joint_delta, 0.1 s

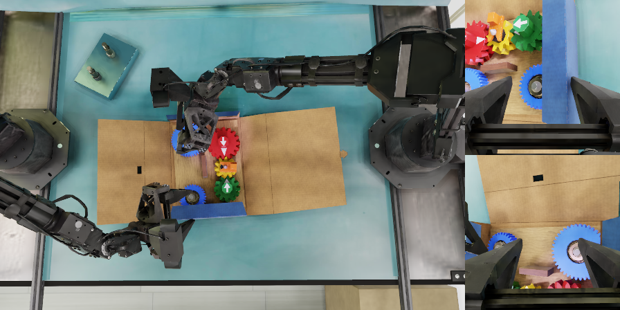R joints -12 25 1 45 44 -38, 9 81 108, -38 52 -77, 91 9 -40, 61. L joints -39 12 30 64 46 -80, -145 69 78, 33 -63 -70, -92 -5 -38, 64. Camera -160 -29 823, 18 0 -98, 0 -100 0

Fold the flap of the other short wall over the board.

R503498512497493499499 L501500500500500500500
